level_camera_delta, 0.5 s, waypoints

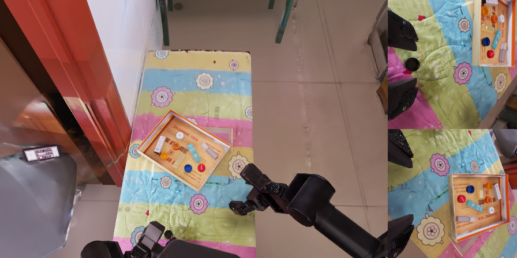R 148 1154 377, -45 82 35, 62 0 78, 82. L -98 1225 248, 36 76 54, 83 0 -55, 52. Camera 1267, 0 88 48, 100 0 0

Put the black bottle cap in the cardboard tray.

R500500500 L500525500500500500499
